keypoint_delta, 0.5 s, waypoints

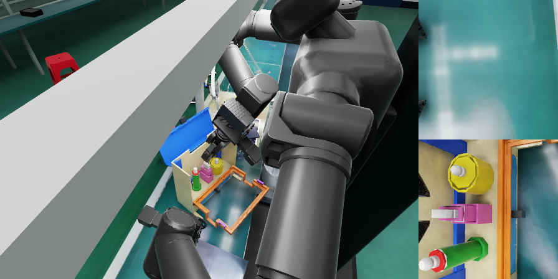R -5 609 553, -30 91 27, -66 1 -75, 25. L -103 782 289, -16 99 6, 40 1 92, 63. Camera 788, 0 69 73, 100 0 0

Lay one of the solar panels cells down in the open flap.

R500500500503500503497500496 L521502493506500504500501497
